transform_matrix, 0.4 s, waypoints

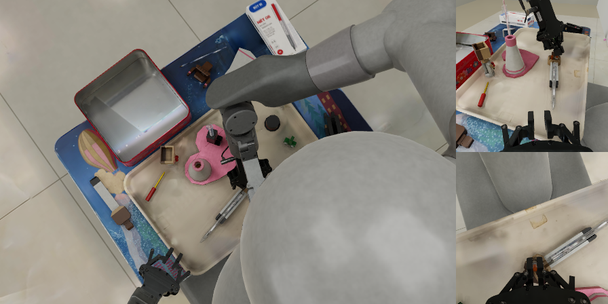R 171 -38 40, -48 14 -87, 28 96 0, 5. L 149 181 64, 38 -86 -34, -92 -40 0, 15. Camera 107 74 1241, 13 -9 -99, -59 -81 0
right matrix: -0.832 0.285 -0.477 0.171 0.245 0.959 0.145 -0.038 0.498 0.003 -0.867 0.040; gripper: 0.005
left matrix: 0.134 -0.916 0.379 0.149 -0.311 -0.402 -0.861 0.181 0.941 -0.003 -0.339 0.064; gripper: 0.015

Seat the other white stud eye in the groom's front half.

right matrix: -0.832 0.284 -0.477 0.172 0.245 0.959 0.144 -0.038 0.498 0.003 -0.867 0.037; gripper: 0.000
left matrix: 0.134 -0.915 0.380 0.149 -0.311 -0.403 -0.861 0.181 0.941 -0.002 -0.339 0.064; gripper: 0.014
